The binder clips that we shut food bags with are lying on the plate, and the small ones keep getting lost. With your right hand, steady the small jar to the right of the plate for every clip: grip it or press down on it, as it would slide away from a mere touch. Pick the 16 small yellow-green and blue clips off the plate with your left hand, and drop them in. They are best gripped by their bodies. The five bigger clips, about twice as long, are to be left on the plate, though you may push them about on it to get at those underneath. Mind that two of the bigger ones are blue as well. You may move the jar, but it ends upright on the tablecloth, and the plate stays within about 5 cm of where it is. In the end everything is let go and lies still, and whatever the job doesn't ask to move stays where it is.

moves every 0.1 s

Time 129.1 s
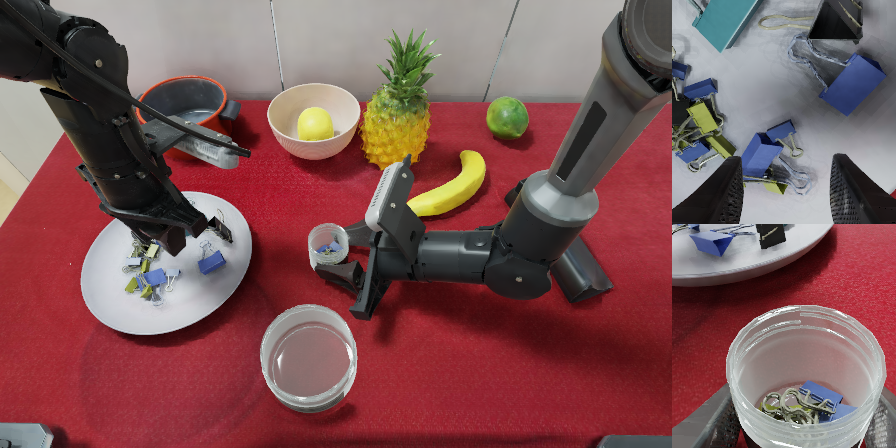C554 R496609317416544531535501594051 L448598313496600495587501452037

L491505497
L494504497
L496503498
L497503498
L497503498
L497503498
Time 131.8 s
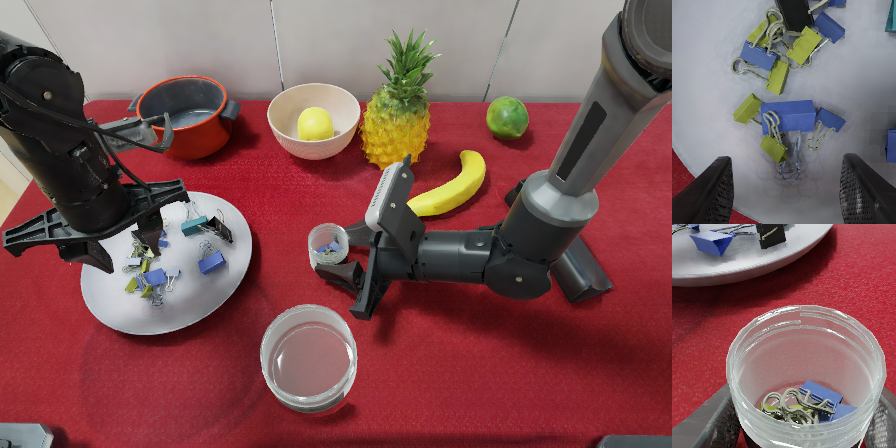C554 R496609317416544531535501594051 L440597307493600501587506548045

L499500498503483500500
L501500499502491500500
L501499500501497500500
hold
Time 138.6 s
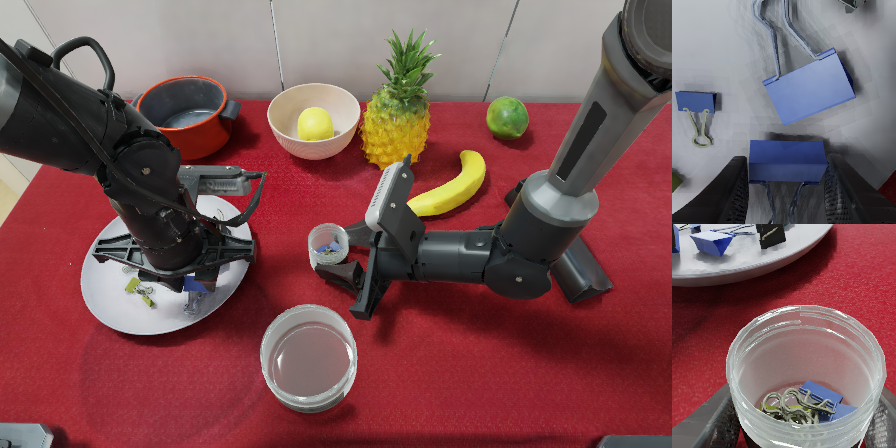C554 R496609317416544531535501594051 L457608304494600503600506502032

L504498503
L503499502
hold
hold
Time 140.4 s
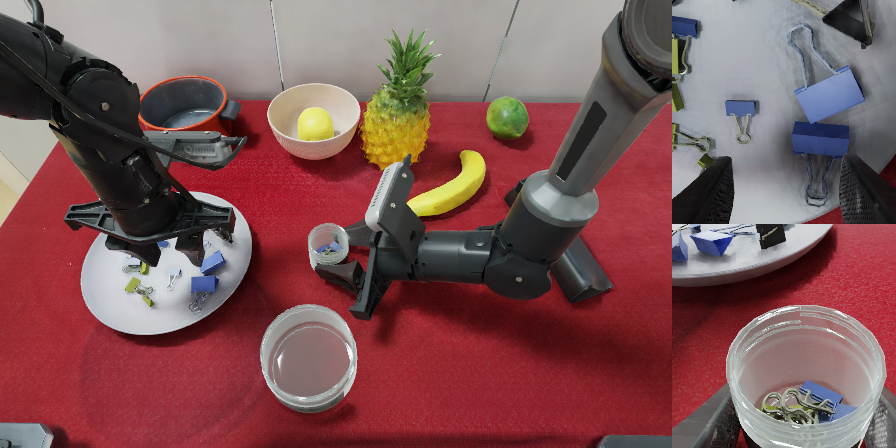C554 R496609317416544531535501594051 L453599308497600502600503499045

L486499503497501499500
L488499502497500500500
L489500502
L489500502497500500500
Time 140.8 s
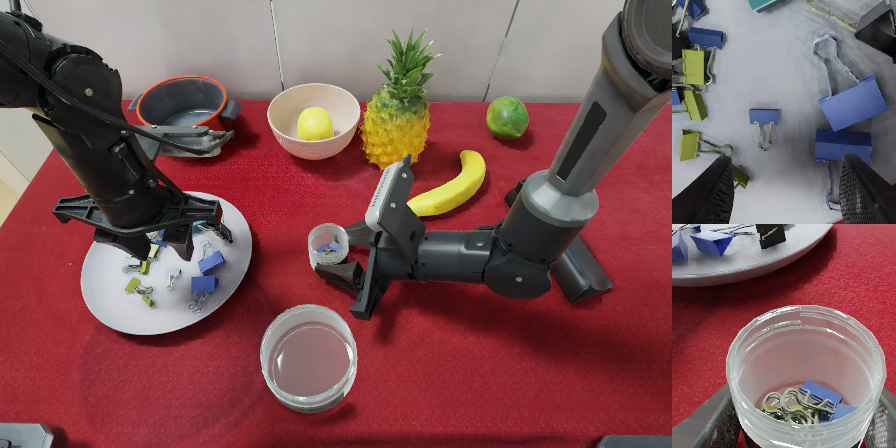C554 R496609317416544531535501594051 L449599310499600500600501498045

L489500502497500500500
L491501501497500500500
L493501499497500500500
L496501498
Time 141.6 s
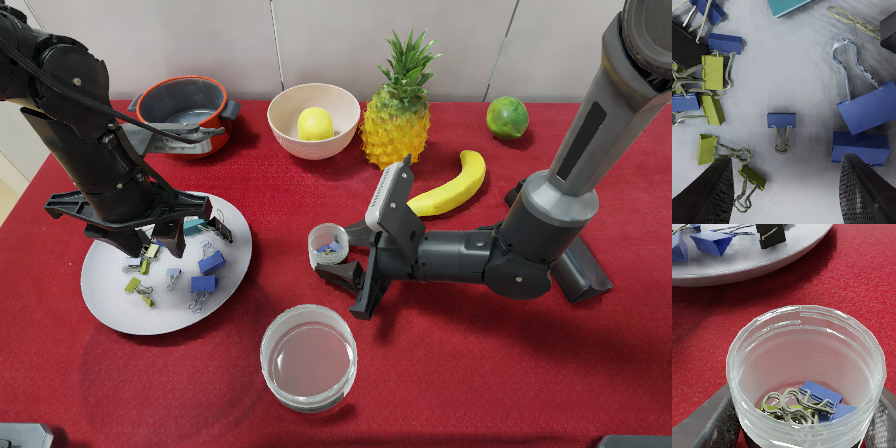C554 R496609317416544531535501594051 L447599310499600498600501497045

L499501498
hold
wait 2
L499507499500500500495
L499514499500500500495
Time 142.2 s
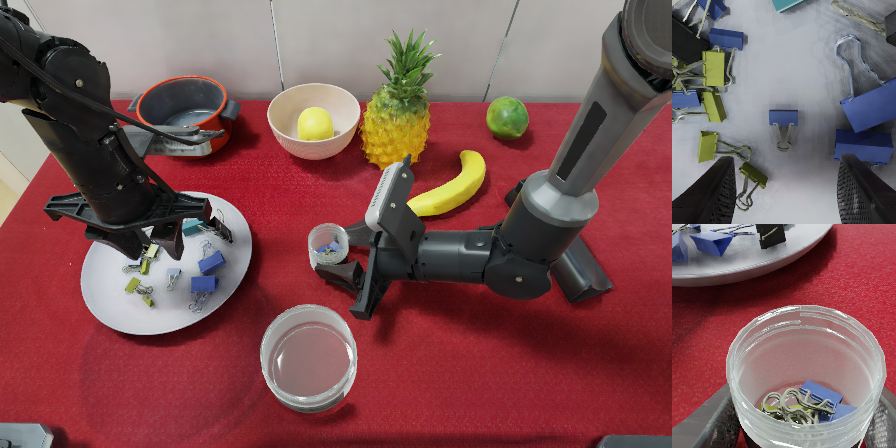C554 R496609317416544531535501594051 L446599310499600497600501498043

L499519499500500500490
L499522499500500500491
L499521499501500500495
L499519499
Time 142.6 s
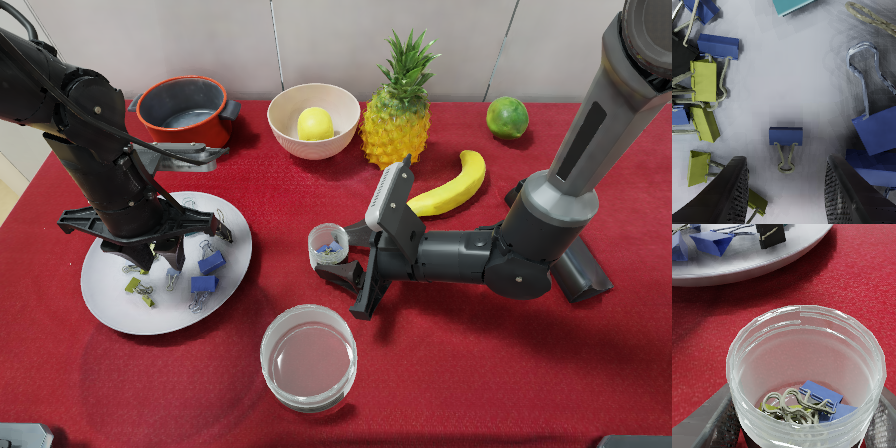C554 R496609317416544531535501594051 L446606310498600496600501498032

L499516499
L500510499
L500509498
L500509498
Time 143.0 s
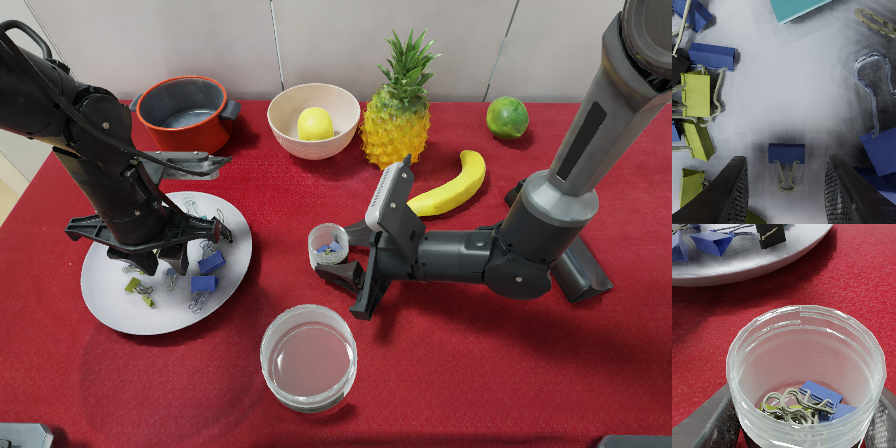C554 R496609317416544531535501594051 L446609310499600497600501498032

L499511498
L499511498
L500510498
L500507498
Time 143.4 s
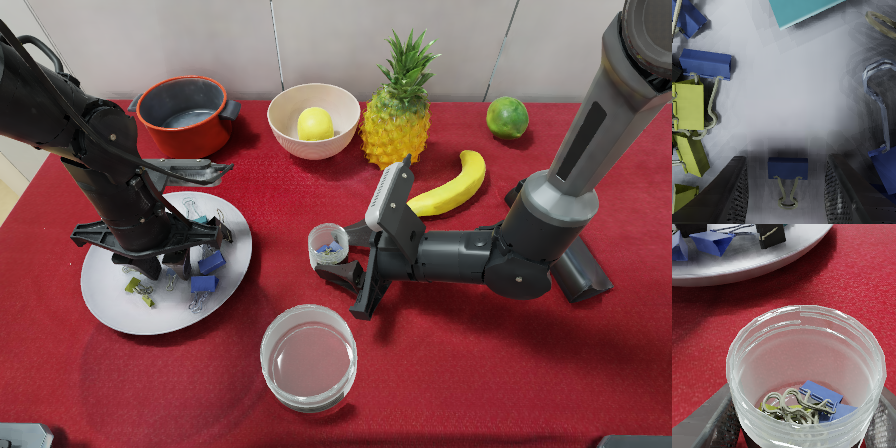C554 R496609317416544531535501594051 L446612310498600497600501498032

L500504498
L500502497
L500502498
L499502498
L499502498
L500502498
L500502498
L500502498500500500495
L499502498500500500495
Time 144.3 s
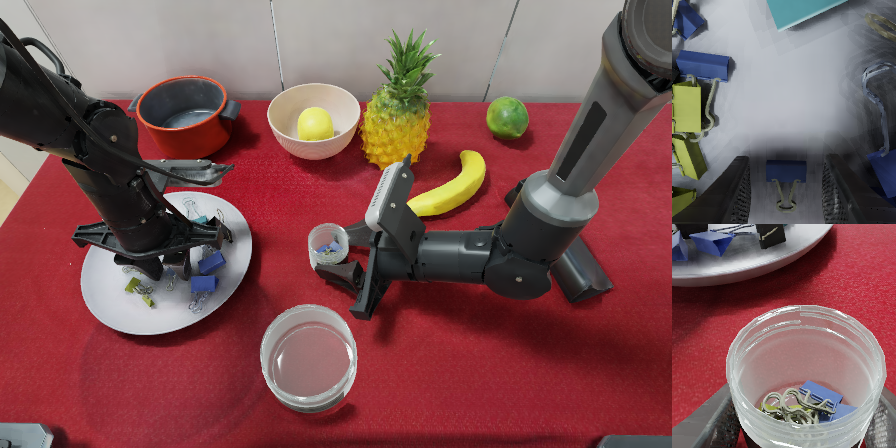C554 R496609317416544531535501594051 L446612310499600497600501499029

L499502498500500500490
L499502497500501500490
L498502497500501500490
L498502497499501501490
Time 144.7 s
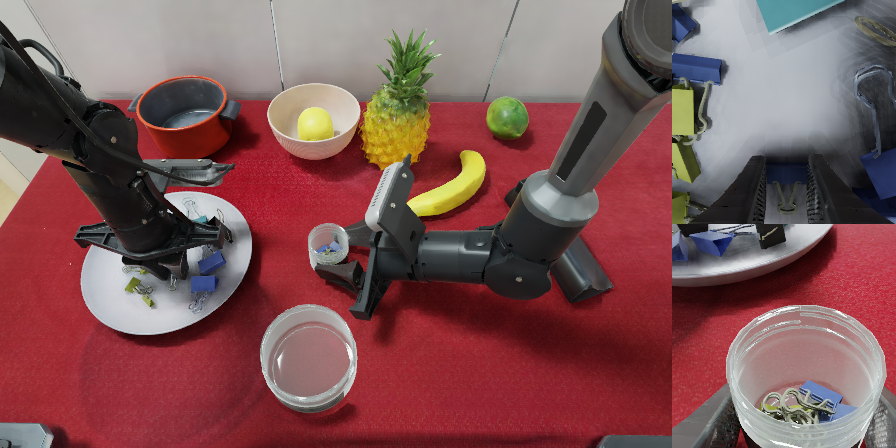C554 R496609317416544531535501594051 L447612310500600498600500498017

L497502497499500501492
L497502497499500501493
L497502497499500501495
L498501497499501501495
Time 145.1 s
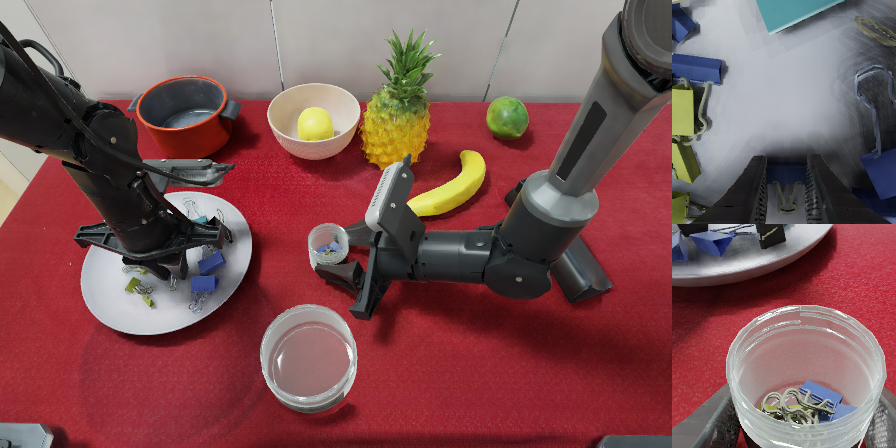C554 R496609317416544531535501594051 L447612310500600498600500498016

L498487498499501501505
L498473498
L510460500499497498500
L525452505500492496500
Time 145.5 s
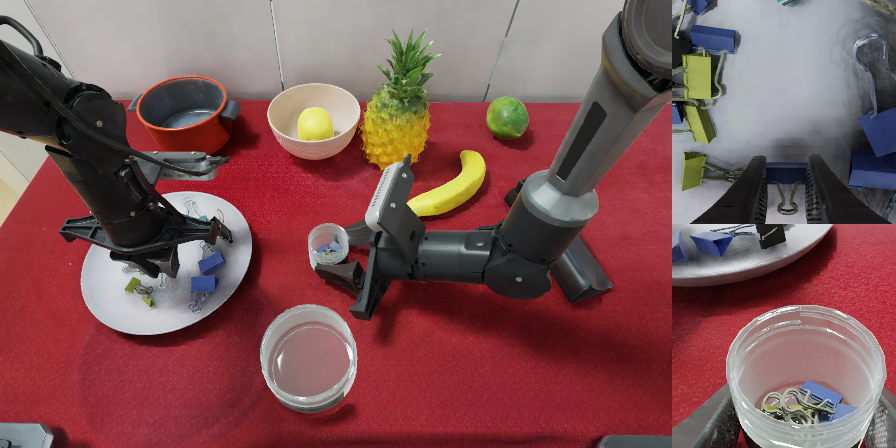C554 R496609317416544531535501594051 L446607309499600496600501498016

L537458510501487493500
L544466510500484491500
L539476508500486491500
L541480508500486491500
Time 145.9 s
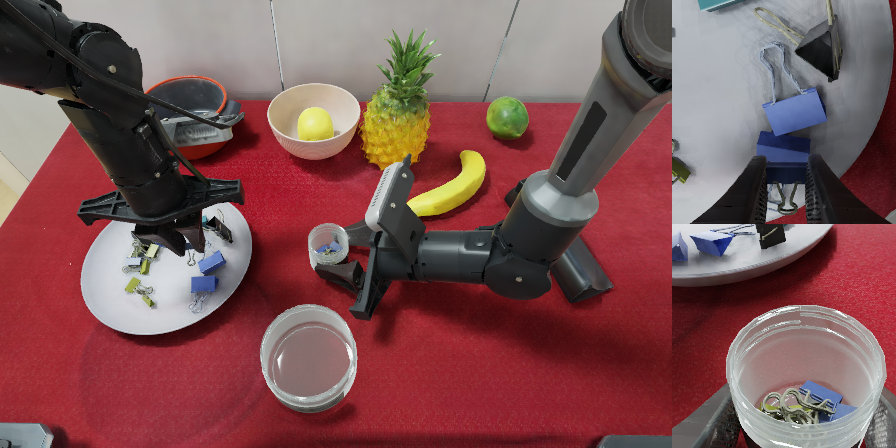C554 R496609317416544531535501594051 L457598311506600496599495512016

L544483509500485490500
L541486508499487491500
L543490508498486491500
L545492508498485490500
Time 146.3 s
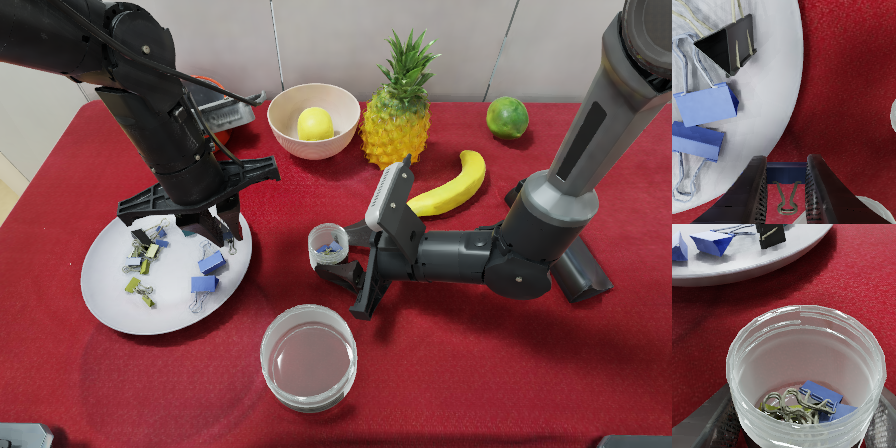C554 R496609317416544531535501594051 L470596313515599497595486528016

L542492507498487491500
L544494508498486491500
L544495510498486490500
L543496511499487490500
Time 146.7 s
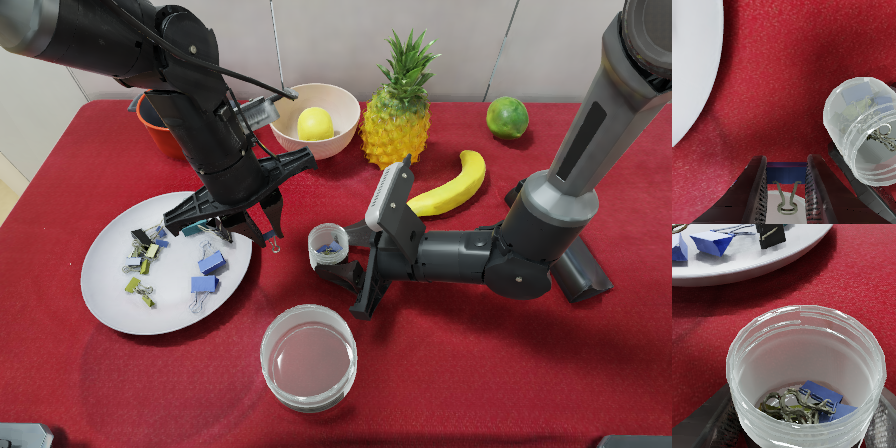C554 R496609317416544531535501594051 L480596314522597495590482541016

L531494509500491493500
L526495508500493494500
L524496508500494494500
L525497507500494494500
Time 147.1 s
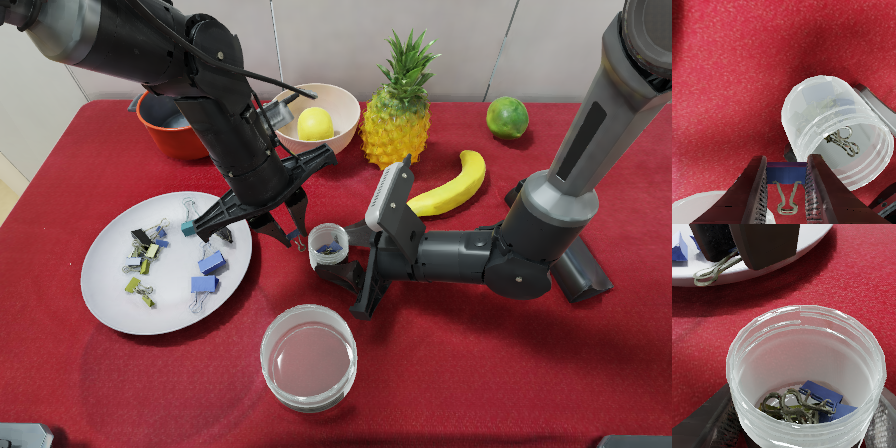C554 R496609317416544531535501594051 L488598315527596495584479549016

L523497507501495494500
L521495507501495495500
L519494507501496495500
L518494507501496496500
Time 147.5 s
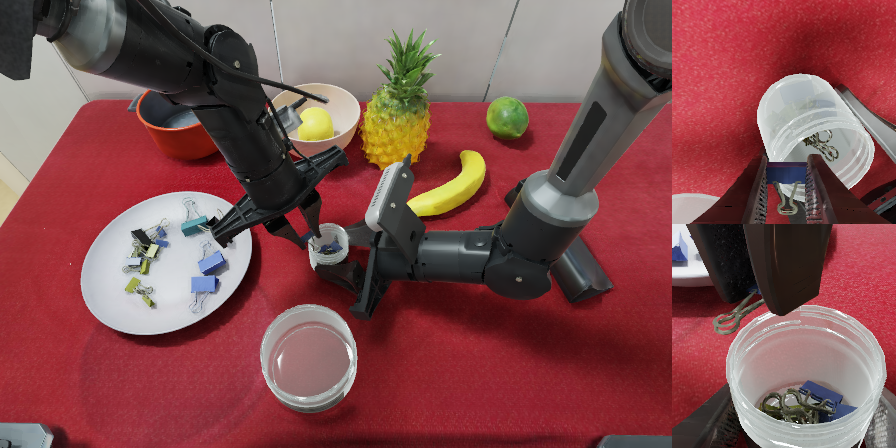C554 R496609317416544531535501594051 L492600316530595495582477553016

L518494507501497496500
L518494507501497496500
L516493506501497496500
L513492505501498496500
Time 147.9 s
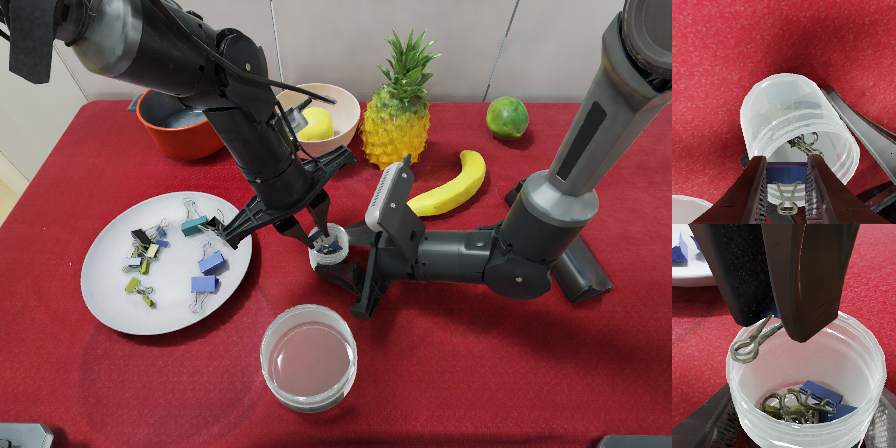C554 R496609317416544531535501594051 L494601316531595496580477555016

L511492505502499497500
L511492505502499497500
L511492505502499497500
L511492505502499497500
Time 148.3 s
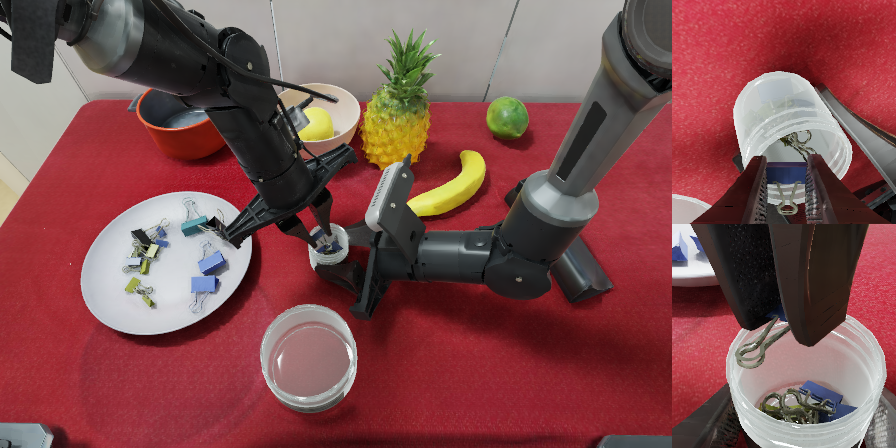C554 R496609317416544531535501594051 L495600316531595496580476555016

L508493504501499497500
L504495502
L501497501
L500498501
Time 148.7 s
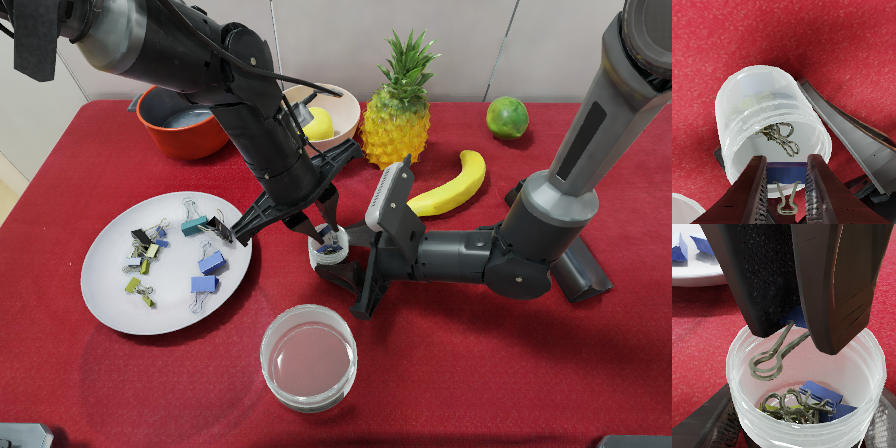C554 R496609317416544531535501594051 L497599317533594497578474556016

hold
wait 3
L499499500500500500514
L500499500500500500512
L500499499500500500507
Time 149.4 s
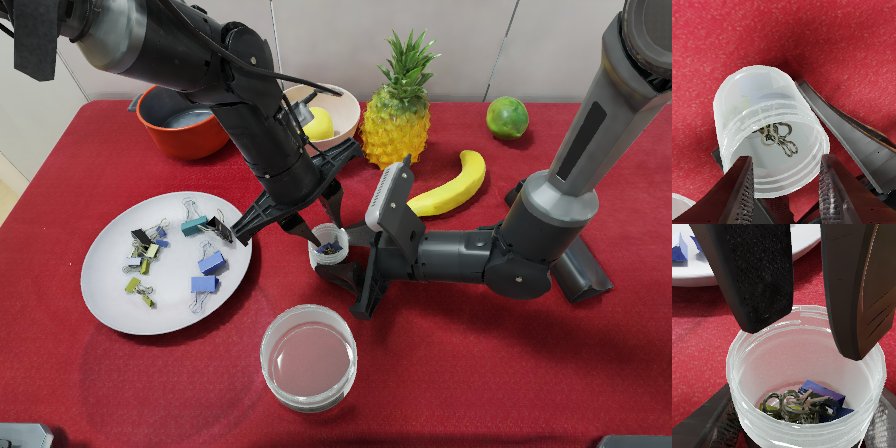C554 R496609317416544531535501594051 L497599317534594497578474556027

hold
hold
hold
L485496496499498503500
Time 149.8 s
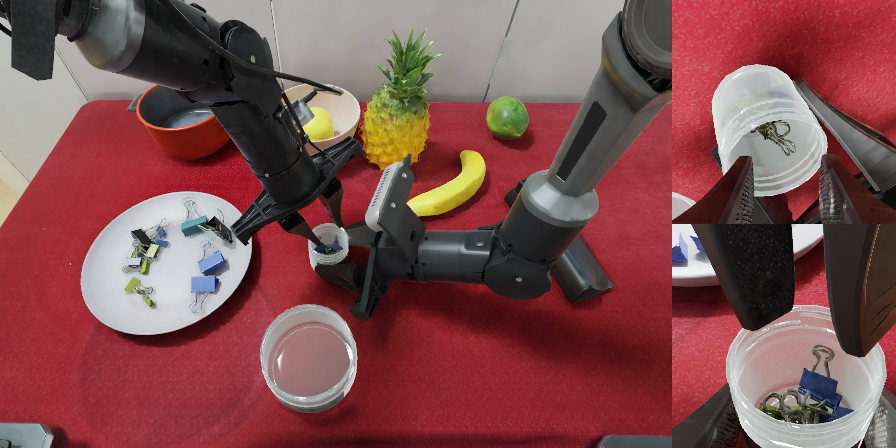C554 R496609317416544531535501594051 L497599317534594497578473556027

L471492492497495505500
L466492489497494506500
L459495487495492508500
L456497485494490510500
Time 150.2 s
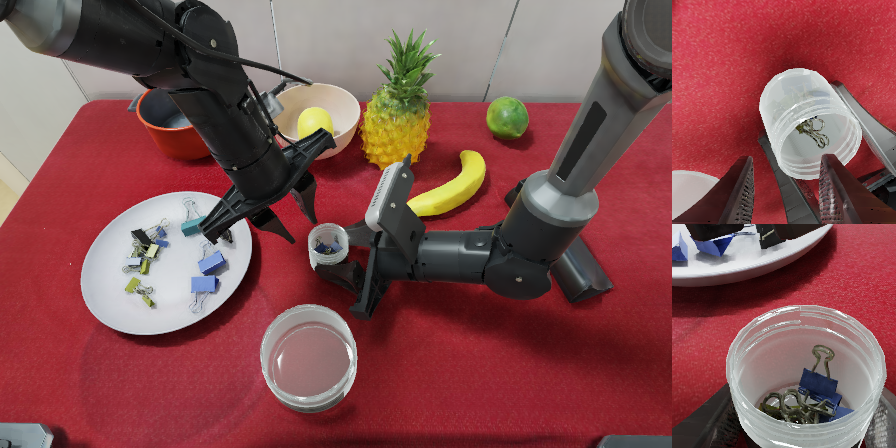C554 R496609317416544531535501594051 L488594315530595498575478563027

L459498486494491510500
L457499486495490510500
L455500485495489511500
L459501486495490510500
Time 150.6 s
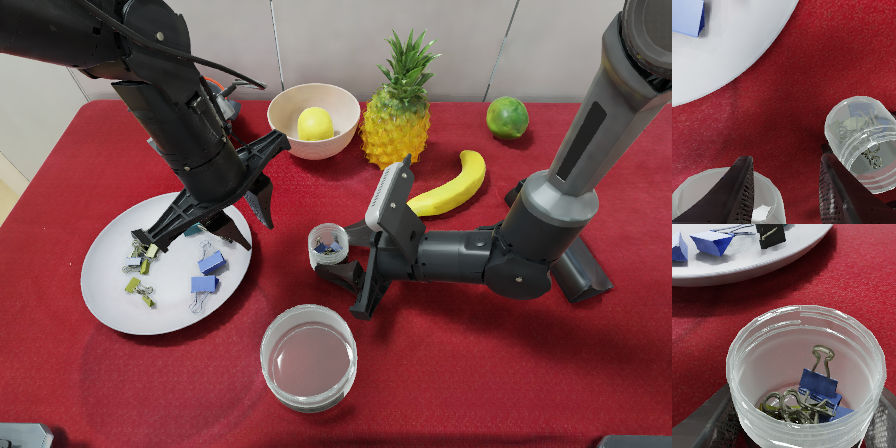C554 R496609317416544531535501594051 L475592312521598497568488572027

L457502486495490510500
L455503485496489511500
L458503486496490510500
L457504485496490511500
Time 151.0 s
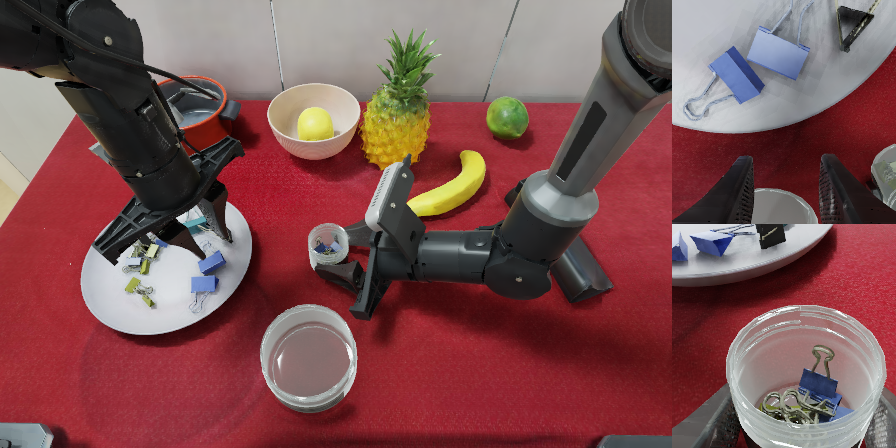C554 R496609317416544531535501594051 L463592308512599496560496580027

L458505486496490510500
L459506486496490510500
L471505489497493508500
L476506490497494507500
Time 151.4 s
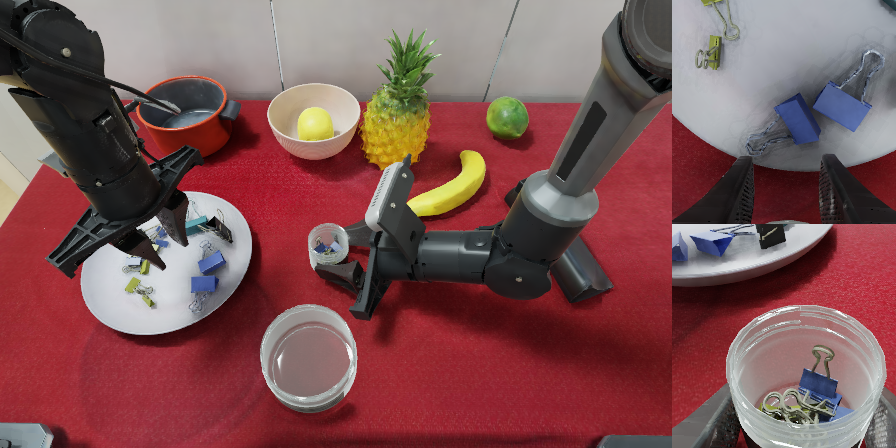C554 R496609317416544531535501594051 L453592306505600495551502586027

L478507490498495506500
L477507490498495506500
L480507491498496505500
L483506494498497504500
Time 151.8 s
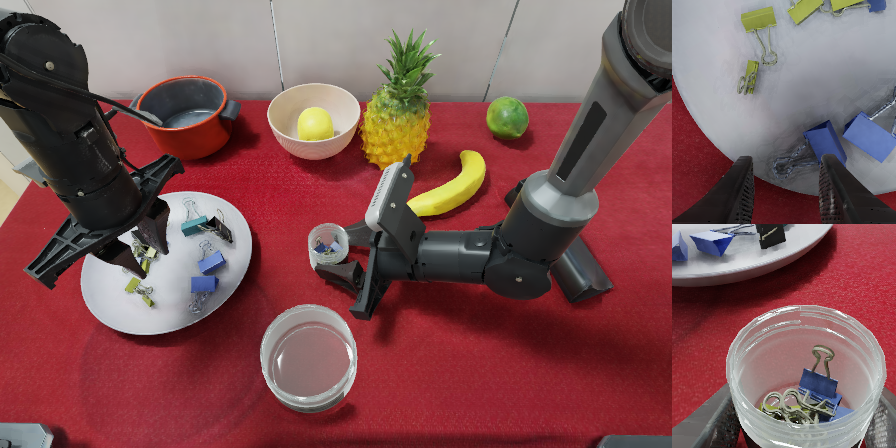C554 R496609317416544531535501594051 L447593303501600493547506588027

L486506495499497504500
L486505495499497504500
L487505494499498504500
L487505495499498504500
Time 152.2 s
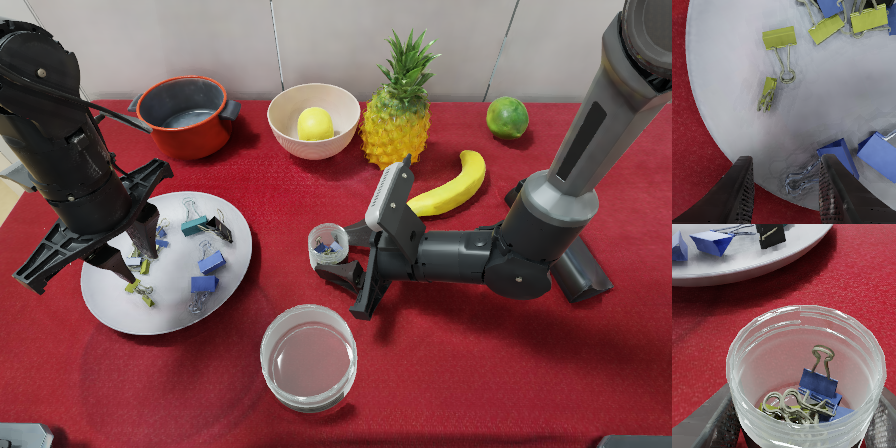C554 R496609317416544531535501594051 L444594302498600493544508590027

L489505496499498503500
L492504497
L494504497
L495503497
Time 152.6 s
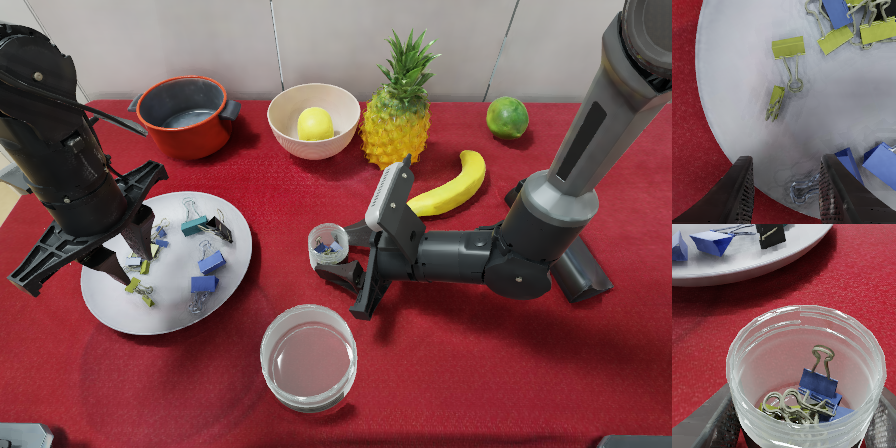C554 R496609317416544531535501594051 L443594302497600492542508590027

L495503497
L496503497
L497503498
L498502499
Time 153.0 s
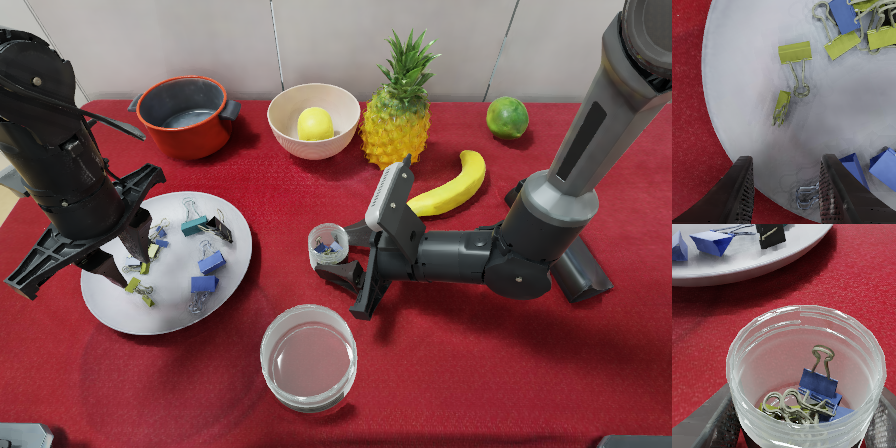C554 R496609317416544531535501594051 L442595302496600492542509590027

hold
hold
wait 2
L499508498500508500500
L499515497499516500500
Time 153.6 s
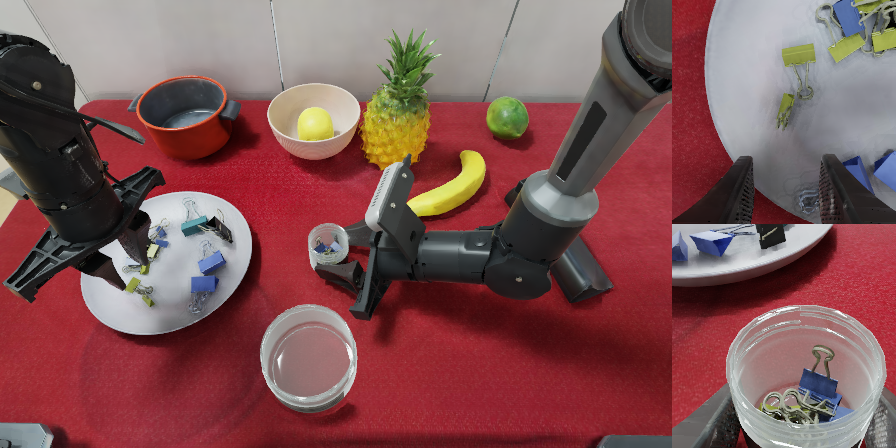C554 R496609317416544531535501594051 L442595301496600492543509590027

L499521497499521500500
L500523498499522500500
L500522499500515500500
L501519499500509500500
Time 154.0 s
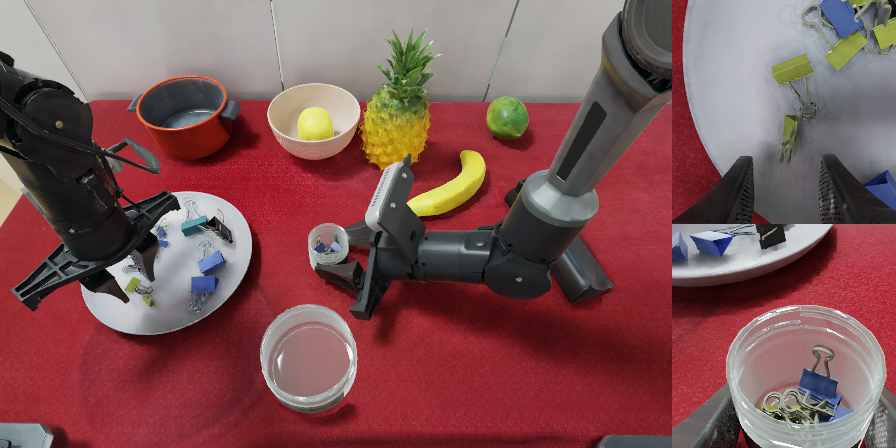C554 R496609317416544531535501594051 L441603301494600492560510579027

L501516499500505500500
L502510499500503500500
L501509499
L501509499
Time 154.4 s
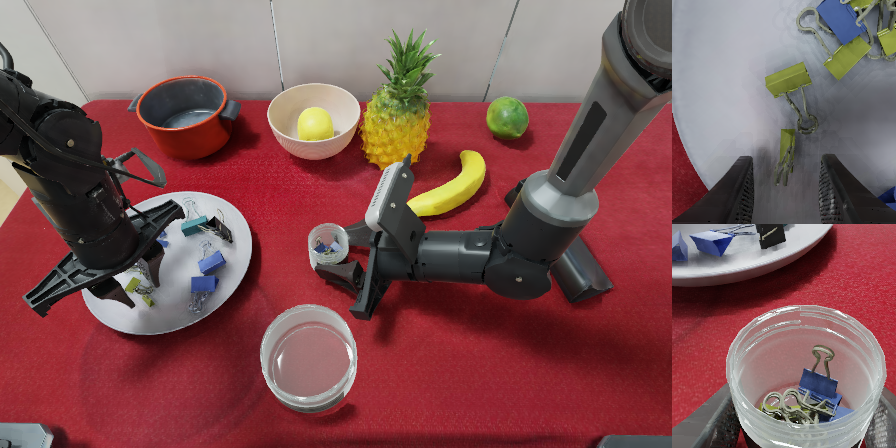C554 R496609317416544531535501594051 L441607300494600493561509578027

L501510498
L501510498
L501510498
L501507499
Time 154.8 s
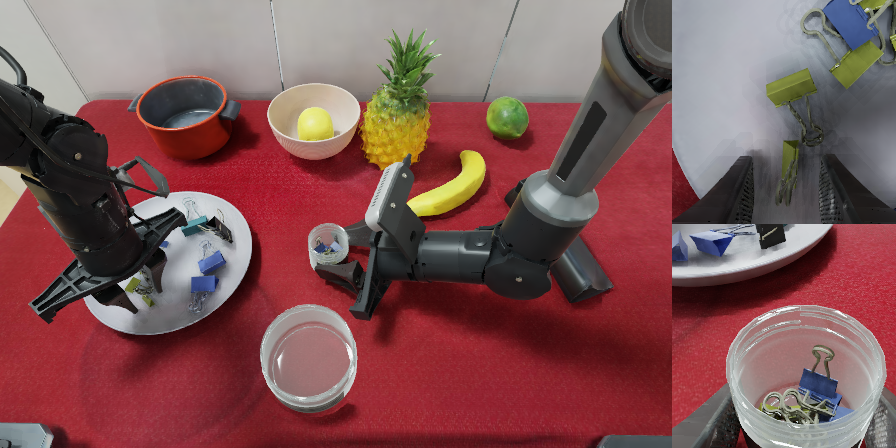C554 R496609317416544531535501594051 L440609300494600493561509578027

L501504499
L502502499
L501501498
L501501498
L501501498
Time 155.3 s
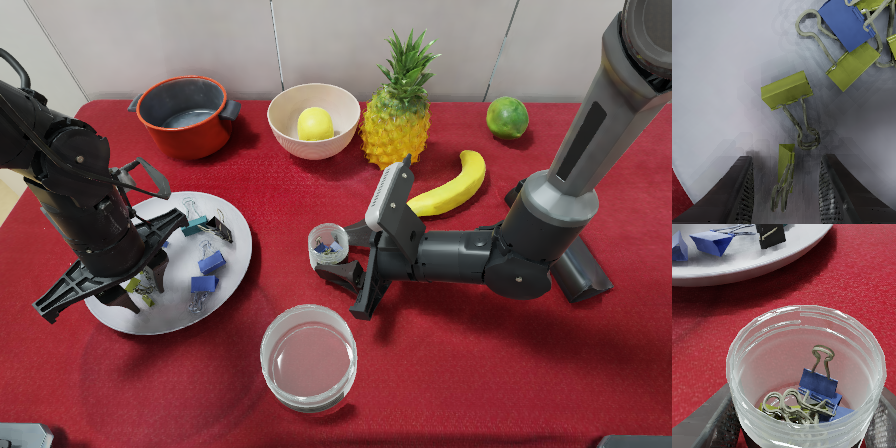C554 R496609317416544531535501594051 L441610300494600493562509578027

L501501498
hold
hold
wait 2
L500500500499500500495
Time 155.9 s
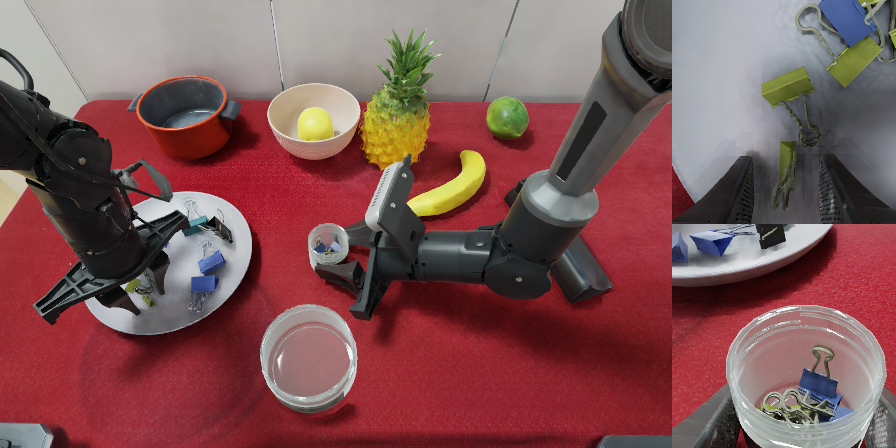C554 R496609317416544531535501594051 L441610300494600493563509577027

L500500500499500500495
L500500500500500500490
L500500501500499500490
L500500501500499500491
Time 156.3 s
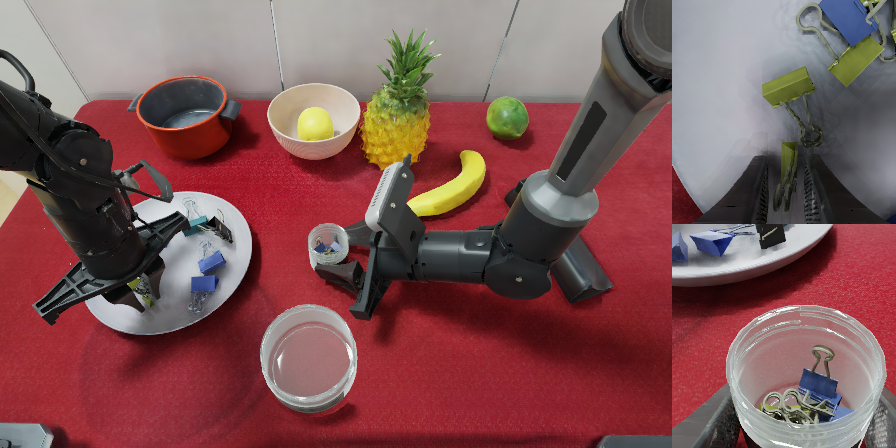C554 R496609317416544531535501594051 L441610300494600492563510577013

L500499501500500500493
L500499501500500500494
L500500501500500500495
hold
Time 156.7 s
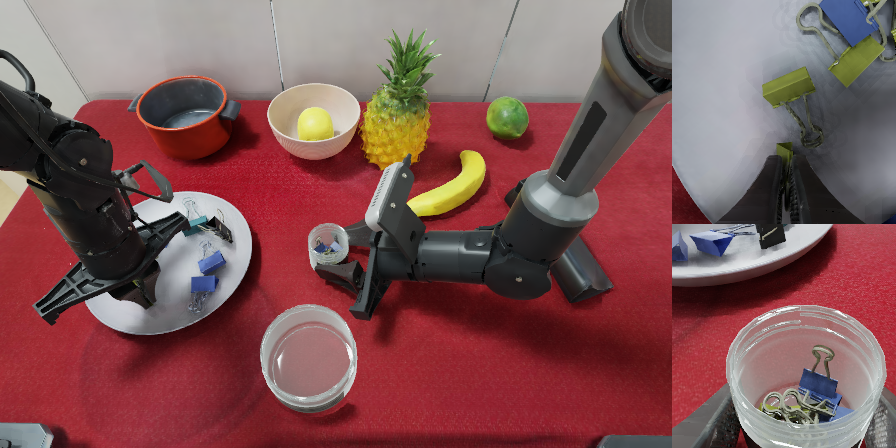C554 R496609317416544531535501594051 L441610300494600492563510577003

hold
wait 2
L501486501500500500505
L502472502
L516461506501498497500
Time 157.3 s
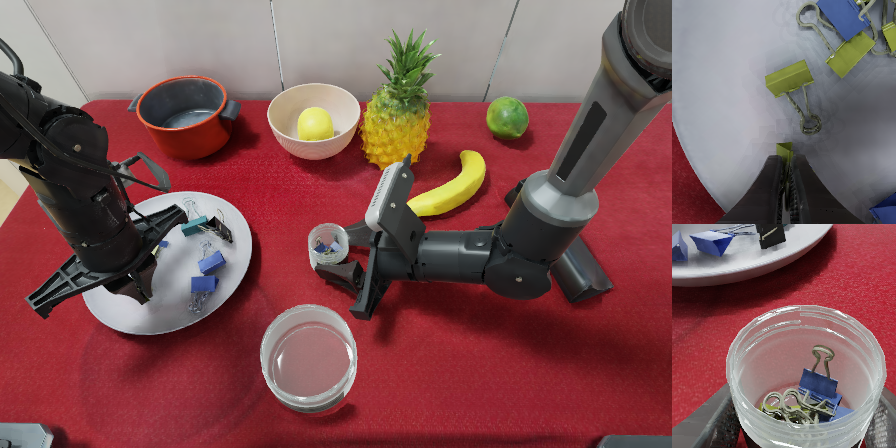C554 R496609317416544531535501594051 L441607300494599492563511577003

L530457510501497495500
L541466511501496492500
L544476510501495491500
L540484508501494491500
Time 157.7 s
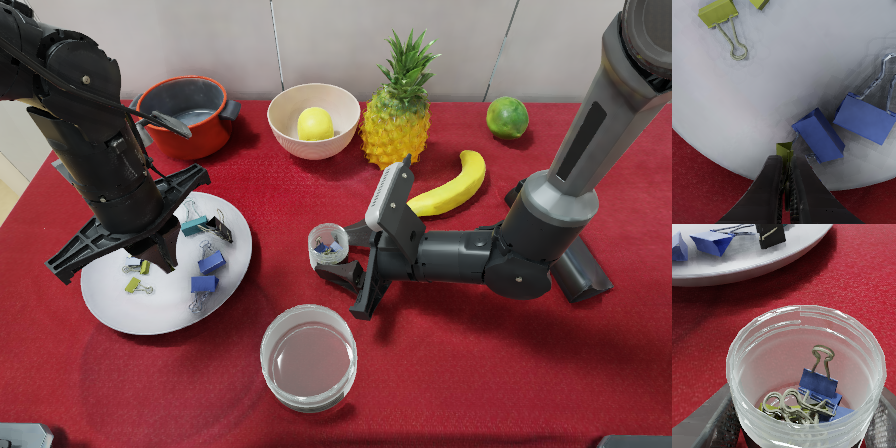C554 R496609317416544531535501594051 L453596305502600493561504579003

L541489509501494491500
L542492509501494491500
L541494509501494491500
L542496510501494491500
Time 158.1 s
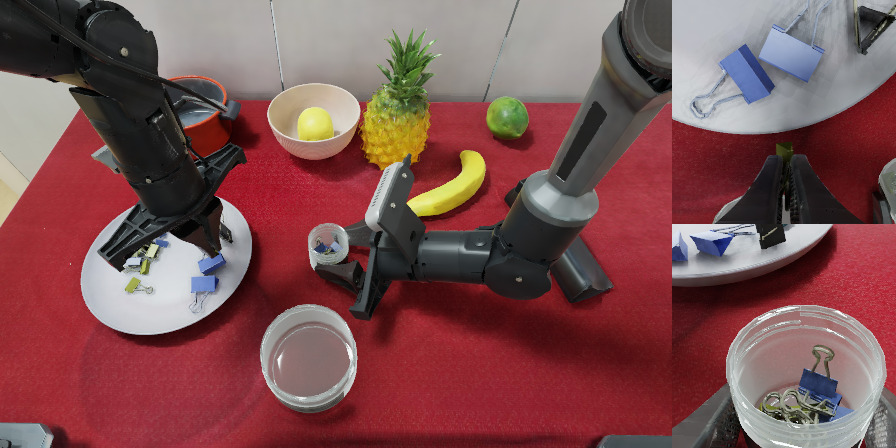C554 R496609317416544531535501594051 L464593307510599494558499582003

L544498512501494490500
L543499512501494490500
L545501513501494490500
L545503513501494490500
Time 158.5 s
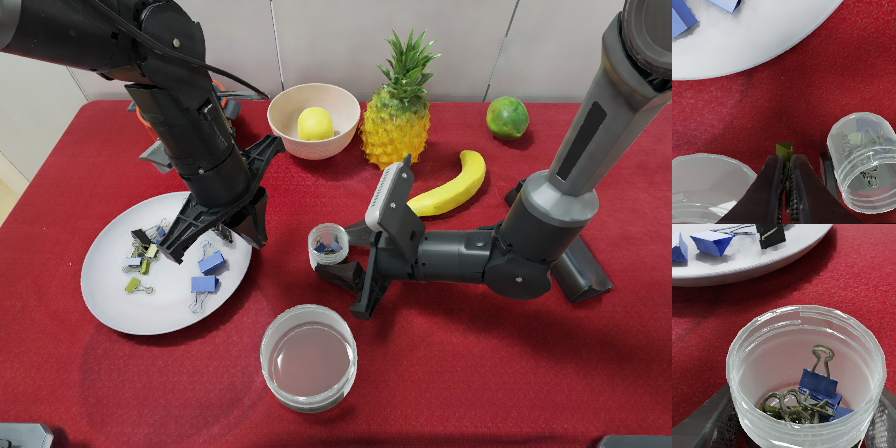C554 R496609317416544531535501594051 L479594311520598494553494585003

L542503513501495490500
L530502509502496492500
L525502508502496494500
L522503508502497495500
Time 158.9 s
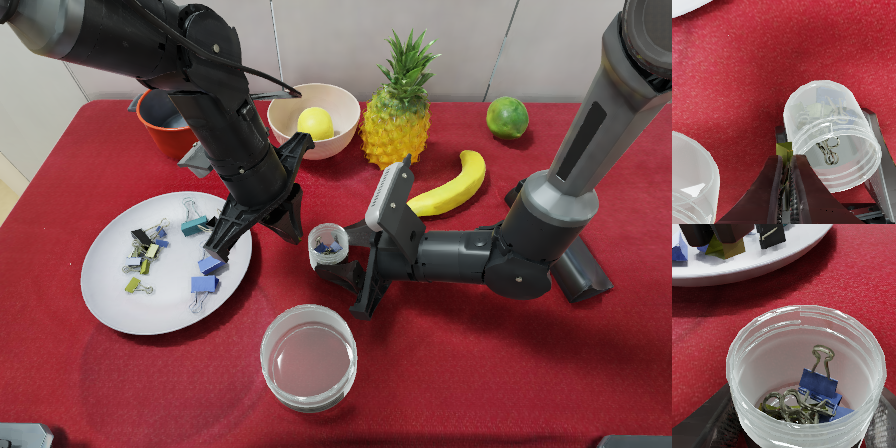C554 R496609317416544531535501594051 L487596313526596495549491587003

L522503508502497495500
L520503507501497495500
L517502506501498496500
L515501506502498496500
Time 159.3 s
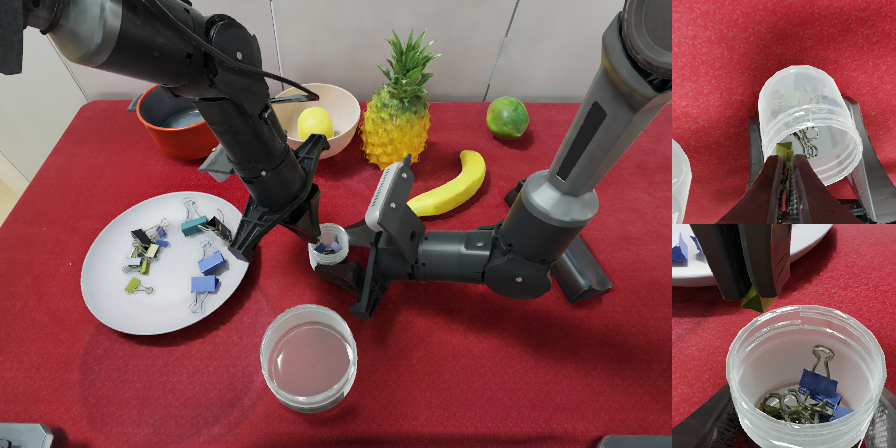C554 R496609317416544531535501594051 L493598314530595495547490588003

L513500506502498496500
L513500506502498496500
L513500505502498497500
L512500505502499497500
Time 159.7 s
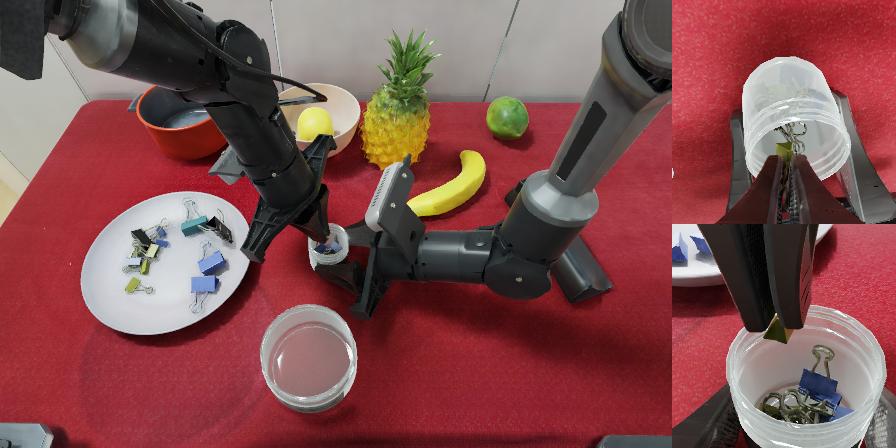C554 R496609317416544531535501594051 L495599315532595496545489589003

L509499504502499498500
L507498504
L505497503
L505497503
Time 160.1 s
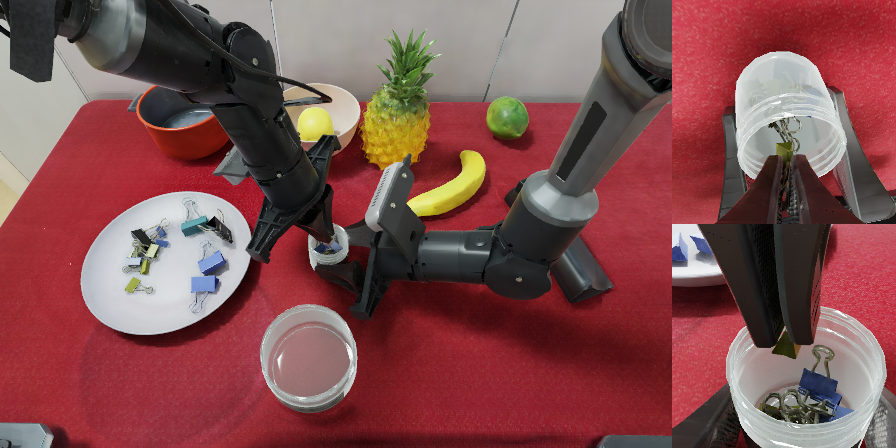C554 R496609317416544531535501594051 L496599316532595496545489588003

L504498503
L504498503
L504498503
L502498502
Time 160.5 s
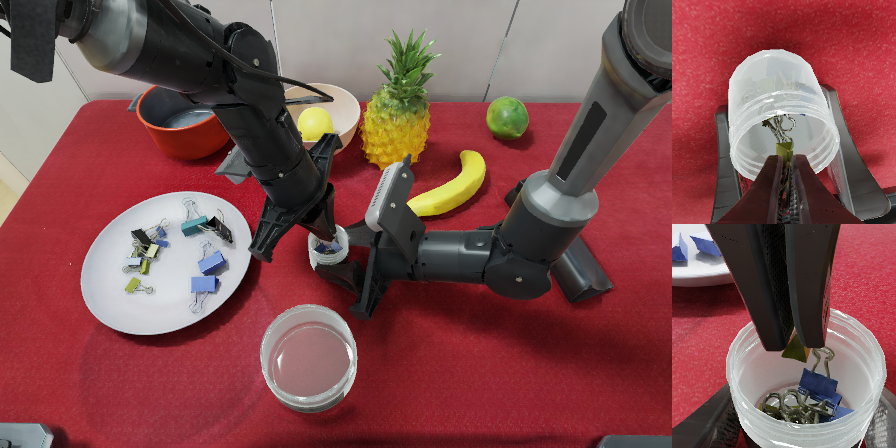C554 R496609317416544531535501594051 L497599316533594497545487588003

L501498501
hold
hold
L501499500500500499525
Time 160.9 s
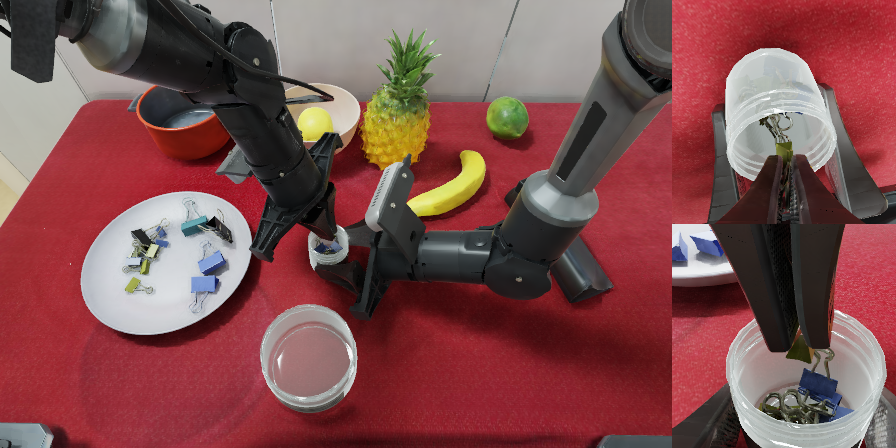C554 R496609317416544531535501594051 L497599316533594497545487588003

L500499500500500499525
L500499500500500500515
hold
hold
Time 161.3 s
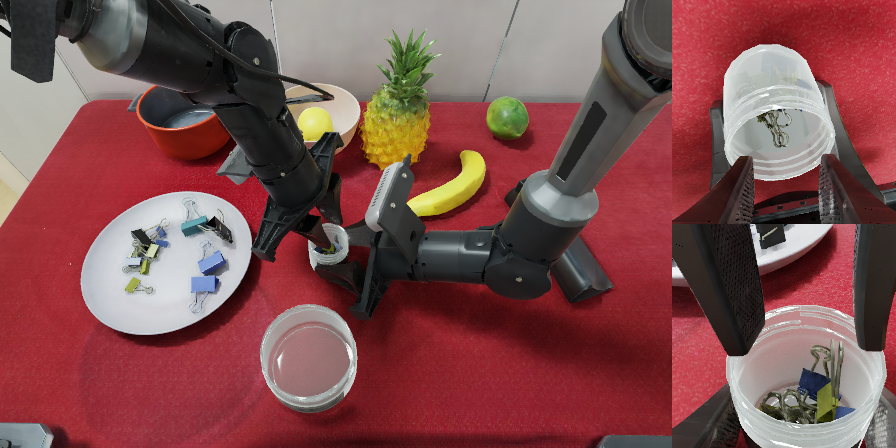C554 R496609317416544531535501594051 L498599316534594497544487589027

hold
hold
L484496497500500502500
L470493495500500504500
L462492492499500506500
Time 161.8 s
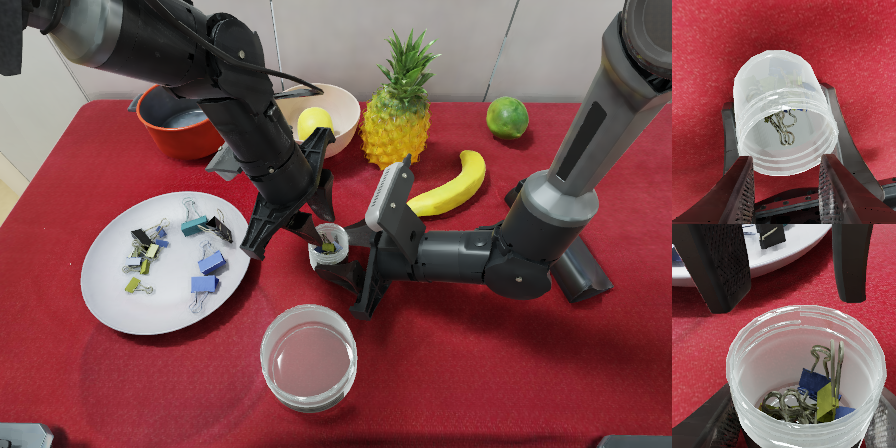C554 R496609317416544531535501594051 L494596316533594499544486589027

L455495491499499508500
L453498489498498510500
L454499488498498510500
L453501488498498511500
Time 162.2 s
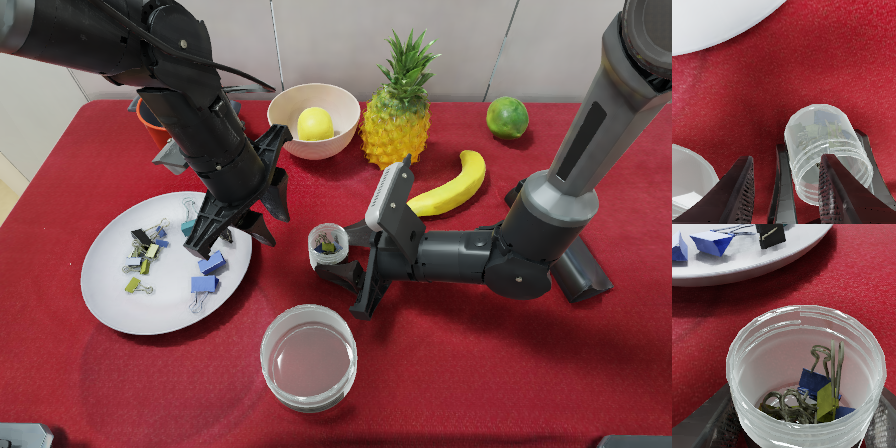C554 R496609317416544531535501594051 L480594314524597500544489589027

L452501488498498511500
L453502488498498510500
L453503488498497510500
L452504488498497510500
